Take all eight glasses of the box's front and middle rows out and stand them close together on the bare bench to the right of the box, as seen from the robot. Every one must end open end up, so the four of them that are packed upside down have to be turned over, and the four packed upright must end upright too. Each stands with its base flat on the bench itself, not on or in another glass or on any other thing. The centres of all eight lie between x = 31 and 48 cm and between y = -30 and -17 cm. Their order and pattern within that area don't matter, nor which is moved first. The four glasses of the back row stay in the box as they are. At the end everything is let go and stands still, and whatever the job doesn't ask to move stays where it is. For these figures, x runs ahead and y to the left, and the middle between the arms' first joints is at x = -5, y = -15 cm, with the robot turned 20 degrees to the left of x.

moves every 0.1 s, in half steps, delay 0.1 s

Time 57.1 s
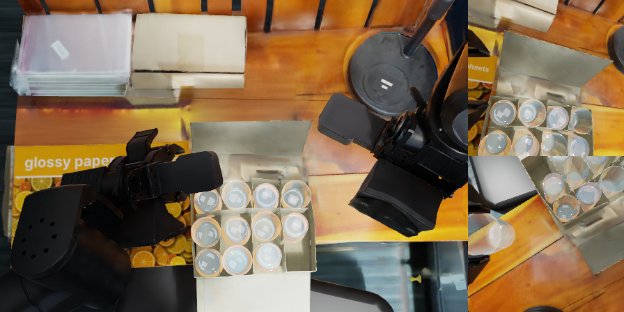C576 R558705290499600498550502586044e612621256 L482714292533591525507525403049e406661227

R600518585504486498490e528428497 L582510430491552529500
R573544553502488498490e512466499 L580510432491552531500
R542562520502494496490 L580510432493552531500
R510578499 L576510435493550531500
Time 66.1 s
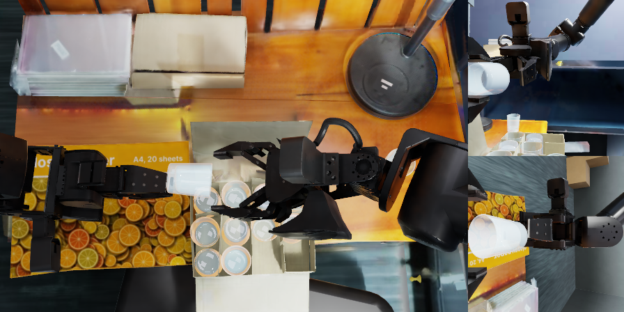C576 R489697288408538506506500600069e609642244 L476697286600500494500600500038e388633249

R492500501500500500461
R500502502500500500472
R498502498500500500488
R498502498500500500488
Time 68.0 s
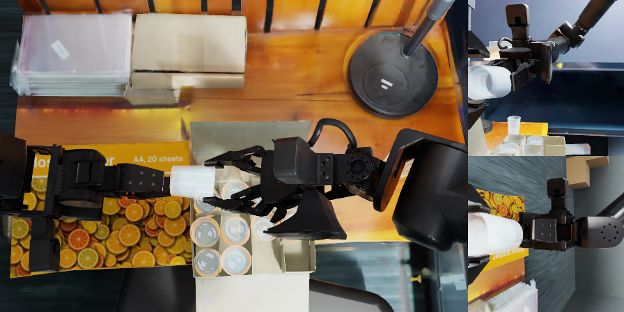C576 R493698288408539506506500600044e611640244 L475696287600499494501600501048e388632248

R600500521491508465490 L545532484490490523500
R607494530492510453490 L564522478483484534500
R603492532491510449490 L562520480478478544500
R600490535491508447490e516448517 L562514478478478544500
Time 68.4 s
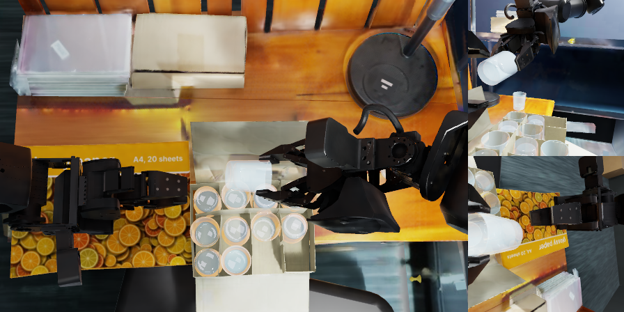C576 R515701292426567506514507599044e618629244 L485703285596526506475596488048e386631246

R602490535489510445490e502458526 L566514476478480544500
R598488535489510447490 L566514476478480544500
R596490537491508447490 L566512476478478544500
R598492535489510445490 L570512473478478544500
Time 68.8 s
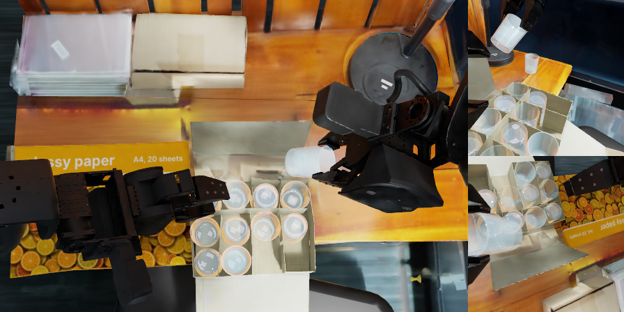C576 R537701297460591502525509597044e617621250 L497708283578560516447578466048e387633245

R602496535489510445490 L572510471478480544500
R600496535489510445490 L570514471478478544500
R602498535487510443490 L568514476478478544500e608598536
R601498533487510443490 L568516474478480544500e634592540
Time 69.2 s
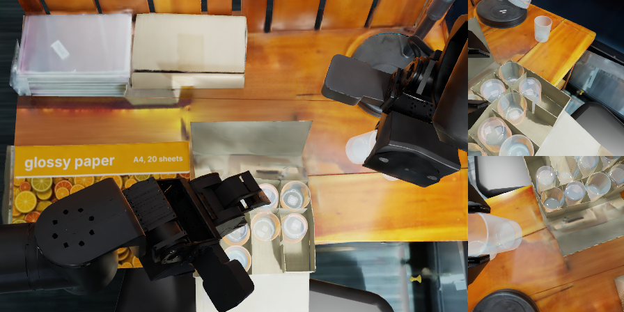C576 R558702303499600493535507593044e609614262 L509712278548586515432548445048e403647252

R608498534488510441490 L567518482480476544500
R612506534492508453490 L559528484480476546500
R618512535493506465490 L553538487478478548500
R601528527496506480490e485478511 L538558494484482542500
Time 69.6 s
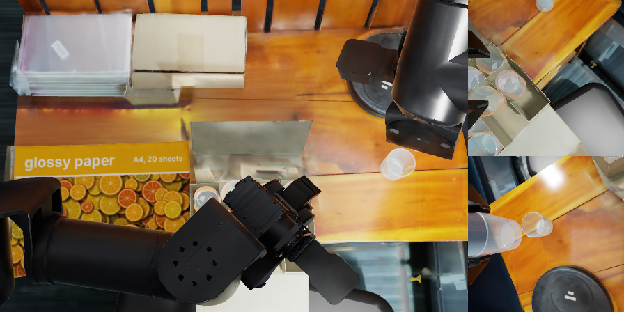C576 R580703309531594484542502591044e599608270 L522717274515599504433513427048e432659260

R576540521501502492490e498494502 L526574502489486533500
R545556512 L504570500494492521500
R524572504 L498554500499498506500
R508584495 L493530495e502500500
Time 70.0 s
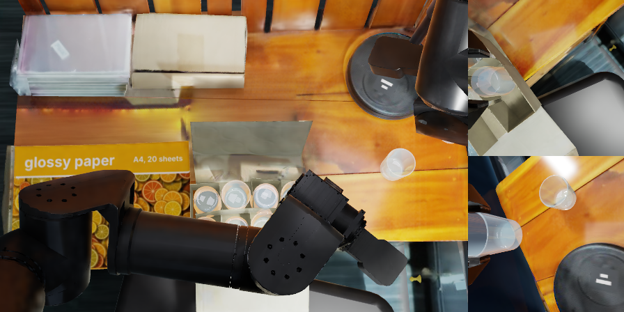C576 R590714313534593485542499591044e597611271 L526729275501600500436501423048e448661262

R503588492 L496510496e503494508
R501584494
R499582494
R500560496
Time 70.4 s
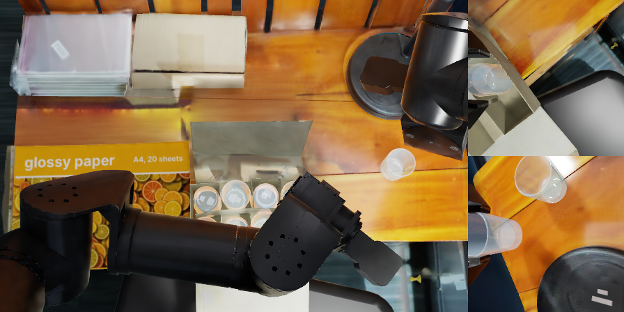C576 R590731312534593484542500591044e592621271 L525730274501600500436500423048e448660262

R501540494
R502518498
R500506500
hold
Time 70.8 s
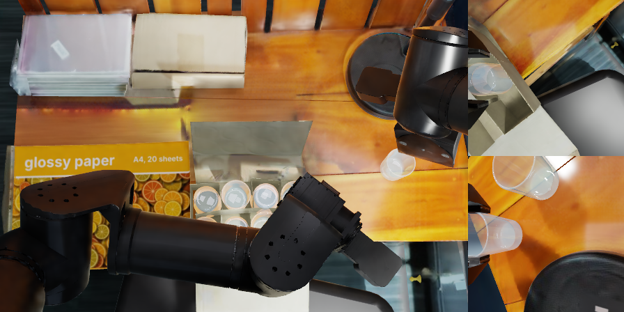C576 R591736311534593484543500590044e589625271 L525731274501600500436500423048e448660262

hold
hold
hold
R500502500500500500514
R500502500500500500507
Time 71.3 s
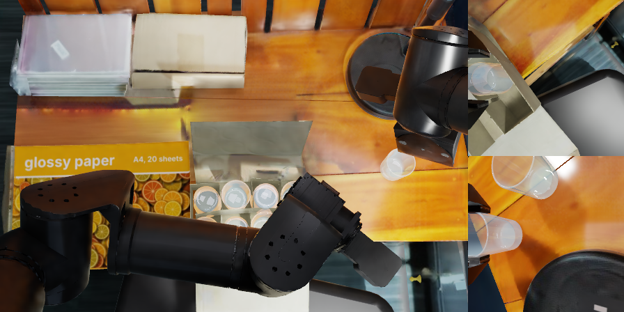C576 R590736312534593484543500590045e589625271 L525731274501600500436500423048e448660262

hold
hold
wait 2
R496478502
R492458503
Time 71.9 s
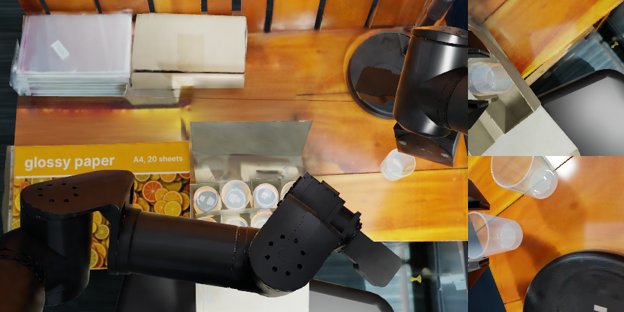C576 R590735311534593484543500590051e589624271 L525731274501600500436500423048e448660262

R491442509
R491440509
R495462507
R500484504
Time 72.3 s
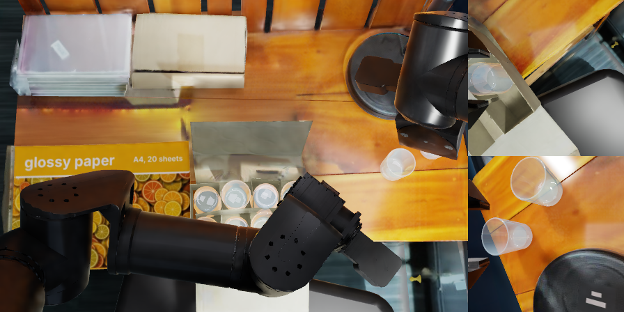C576 R588725313534593484542500591051e592619272 L525731274501600500436500423048e448660262

R504496498
R504498498
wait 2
L500506500
L500512498
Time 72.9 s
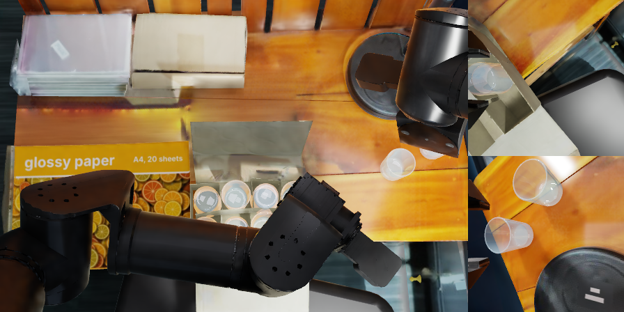C576 R588725313534593484542500591051e592618272 L525731274500600500436500423048e448661262

L502514496
L504514496
L504512496
L502508498
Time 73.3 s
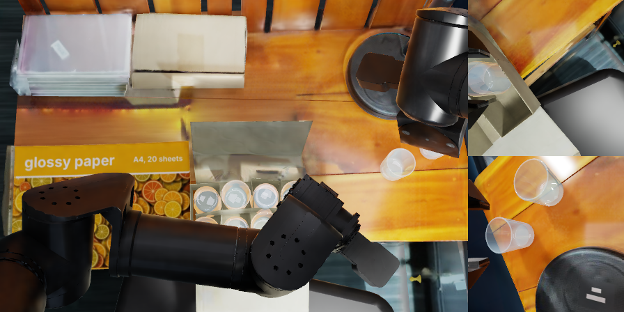C576 R588725313534593484543500590051e592618272 L525734274500600500436500423048e449661261

L502506498
L502504498
L504504498
L504504498
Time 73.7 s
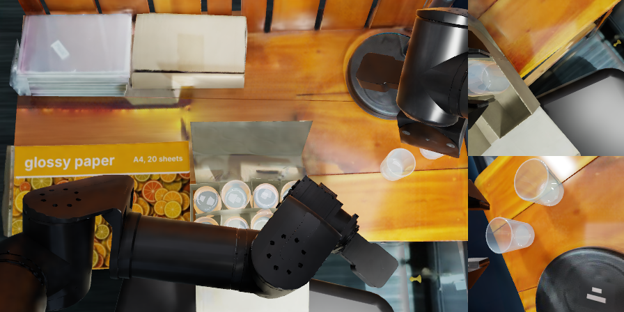C576 R588725313534593484543500590051e592618272 L525734274500600500436500423048e449661260

L500500500
L500500500
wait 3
L500498500
L500498500500500500477
L500498500500500500477
